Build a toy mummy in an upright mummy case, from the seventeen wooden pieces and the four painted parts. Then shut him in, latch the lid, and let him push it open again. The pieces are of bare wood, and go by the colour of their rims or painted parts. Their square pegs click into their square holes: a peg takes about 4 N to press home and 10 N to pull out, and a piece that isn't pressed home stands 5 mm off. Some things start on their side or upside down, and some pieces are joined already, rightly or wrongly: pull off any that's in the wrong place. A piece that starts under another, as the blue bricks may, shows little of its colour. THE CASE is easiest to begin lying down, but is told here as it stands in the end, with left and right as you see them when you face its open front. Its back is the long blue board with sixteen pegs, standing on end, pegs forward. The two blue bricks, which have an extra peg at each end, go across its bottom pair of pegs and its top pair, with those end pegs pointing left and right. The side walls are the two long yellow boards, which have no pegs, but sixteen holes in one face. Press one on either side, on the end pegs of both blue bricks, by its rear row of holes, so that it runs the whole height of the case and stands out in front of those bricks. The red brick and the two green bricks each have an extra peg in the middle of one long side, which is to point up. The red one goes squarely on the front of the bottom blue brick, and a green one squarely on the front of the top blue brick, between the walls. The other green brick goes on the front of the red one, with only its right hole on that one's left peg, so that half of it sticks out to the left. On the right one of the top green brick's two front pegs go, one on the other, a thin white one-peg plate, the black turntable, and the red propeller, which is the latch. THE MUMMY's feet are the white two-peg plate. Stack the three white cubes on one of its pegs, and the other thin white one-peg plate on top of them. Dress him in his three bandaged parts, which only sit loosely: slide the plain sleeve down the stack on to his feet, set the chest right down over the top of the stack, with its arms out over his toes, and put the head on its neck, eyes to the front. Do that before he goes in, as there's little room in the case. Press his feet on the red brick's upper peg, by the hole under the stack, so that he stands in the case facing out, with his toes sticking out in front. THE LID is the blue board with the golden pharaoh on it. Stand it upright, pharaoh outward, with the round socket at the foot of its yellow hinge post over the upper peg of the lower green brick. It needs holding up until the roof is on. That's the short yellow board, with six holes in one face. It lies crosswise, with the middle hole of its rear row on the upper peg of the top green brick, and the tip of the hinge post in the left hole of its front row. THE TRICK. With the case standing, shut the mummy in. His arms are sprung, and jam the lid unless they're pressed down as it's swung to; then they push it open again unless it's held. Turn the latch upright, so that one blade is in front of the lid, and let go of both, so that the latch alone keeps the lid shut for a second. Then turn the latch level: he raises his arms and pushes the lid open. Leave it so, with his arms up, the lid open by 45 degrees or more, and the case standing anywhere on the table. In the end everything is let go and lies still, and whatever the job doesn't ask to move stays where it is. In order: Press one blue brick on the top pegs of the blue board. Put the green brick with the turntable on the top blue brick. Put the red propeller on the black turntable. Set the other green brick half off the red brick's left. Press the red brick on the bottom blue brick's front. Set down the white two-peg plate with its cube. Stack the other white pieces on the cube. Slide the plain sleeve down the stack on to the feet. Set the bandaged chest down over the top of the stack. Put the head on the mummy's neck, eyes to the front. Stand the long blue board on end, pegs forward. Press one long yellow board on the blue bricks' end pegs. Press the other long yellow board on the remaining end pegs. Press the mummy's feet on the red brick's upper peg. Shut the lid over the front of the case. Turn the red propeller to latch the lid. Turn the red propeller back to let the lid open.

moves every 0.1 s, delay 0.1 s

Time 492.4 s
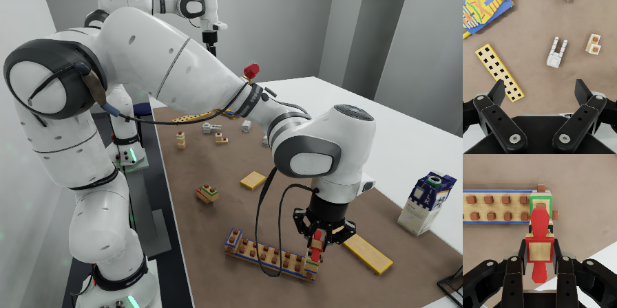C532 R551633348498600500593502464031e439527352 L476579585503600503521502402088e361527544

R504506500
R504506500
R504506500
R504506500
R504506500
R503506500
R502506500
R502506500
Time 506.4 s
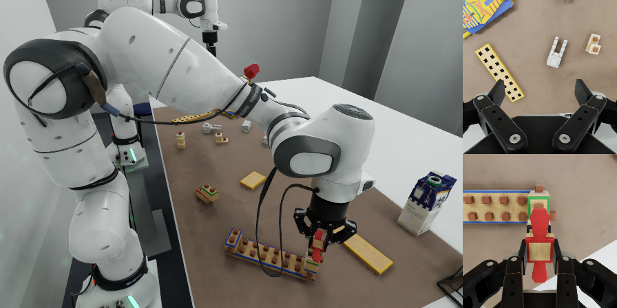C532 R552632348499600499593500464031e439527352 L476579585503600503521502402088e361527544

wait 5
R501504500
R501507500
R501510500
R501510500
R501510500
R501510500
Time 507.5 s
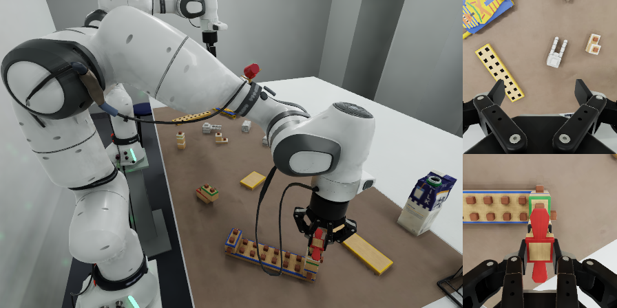C532 R551632349499600500593500464031e438527352 L476579585503600503521502402088e361527544

R502510500
R502509500
R503506500
R501506500
R501506500
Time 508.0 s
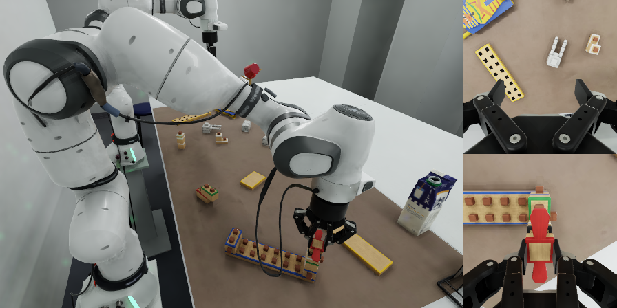C532 R552633349499600500593501463031e439527352 L476579585503600503521502402088e361527544

R500506499
R500506499
R500502500
R500498500500501500490
R500498500
R500498500
R500498500
R500498500
R500498500
R500498500
R500498500
R500498500
R500498500
R500498500
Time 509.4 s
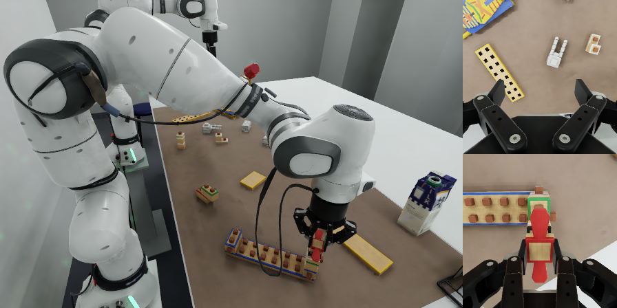C532 R552632349500600500593500462031e439527352 L476579585503600503521502402088e361527544

R500498500
R500498500
R500498500
R500498500
R500498500
R500498500
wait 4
R498503500
R498506500
R498509500
R498509500
R498509500
R498508500
R499508500
R499507500
R499507500
R499507500
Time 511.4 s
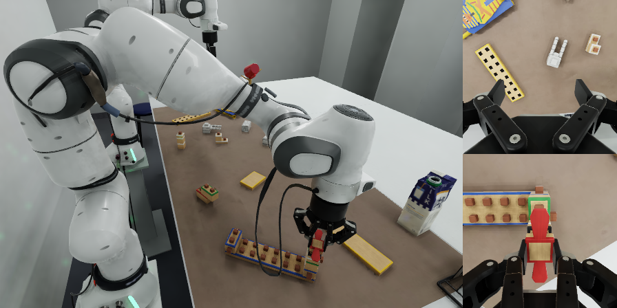C532 R552633349499600500593501462031e439527352 L476579585503600503521502402088e361527544

R499507500
R499507500
R499502500499498500490
R499498500499495500490
R499498500499495500490
R499498500499496500490
R499497499499496500490
R500497499499496500490
R500497499499496500490
R500497499499496500490
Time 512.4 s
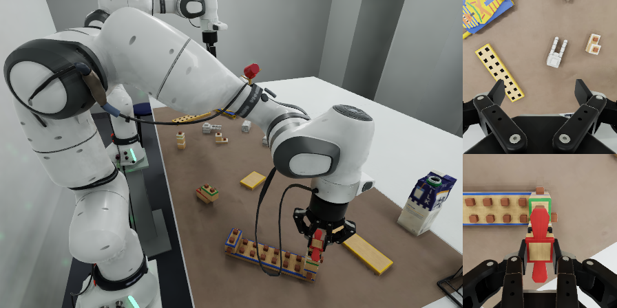C532 R552633349499600500593501463031e439527352 L476579585503600503521502402088e361527544

R500497499
R500497499
R500497499
R500497499
R500497499
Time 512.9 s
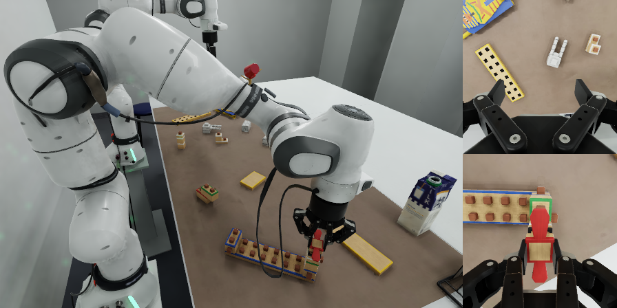C532 R552633349499600500594501466031e439527352 L476579585503600503521502402088e361527544

R500497499
R500497499
R500497499
R500497499
R499498499
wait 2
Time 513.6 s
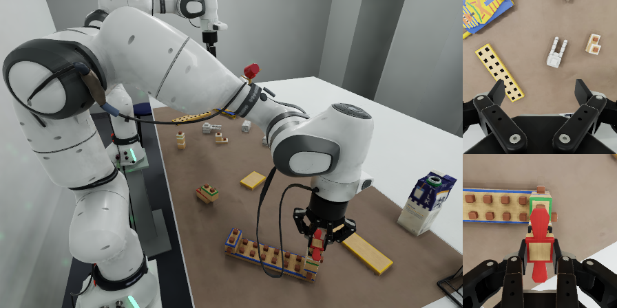C532 R551632349499600499594500467031e438527352 L476579585503600503521502402088e361527544

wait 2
R501503499
R501506499
R501509499
R501509499
R501509499
R501509499
R501509499
R501509499
R502507500
R501507500
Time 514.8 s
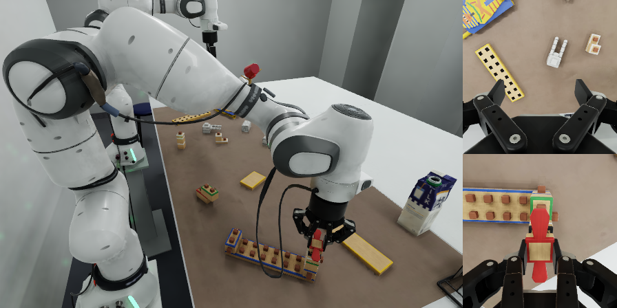C532 R551633349499600499594500467031e439527352 L476579585503600503521502402088e361527544

R500507500
R500507500
R500507500
R499507500
R499502499501504501490
R499498499501508501490
R500498499501508501490
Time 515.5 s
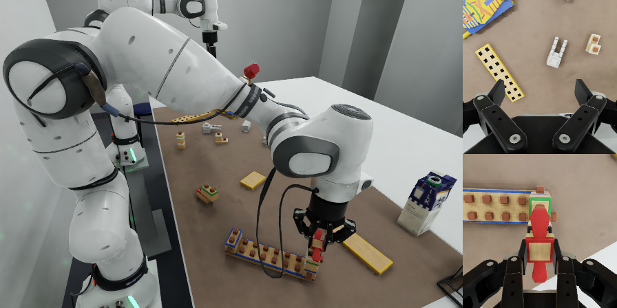C532 R552633349500600499594500465031e439527352 L476579585503600503521502402088e361527544

R499498499501506501490
R499498499500504501490
R499498499500503501490
R499498499
R499498499
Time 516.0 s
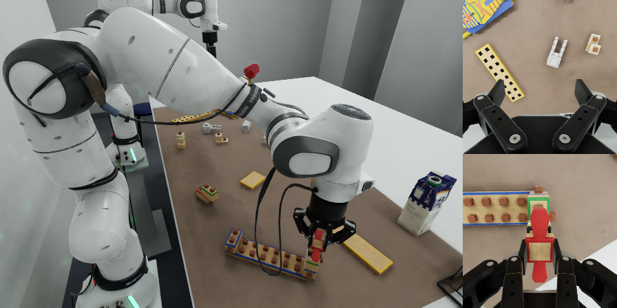C532 R552633349500600499592500462031e439527352 L476579585503600503521502402088e361527544

R499498500
R499498500
R500496500
R500493500
R500493500
R500493500
R500493500
R500493500
R500494500
R501494501
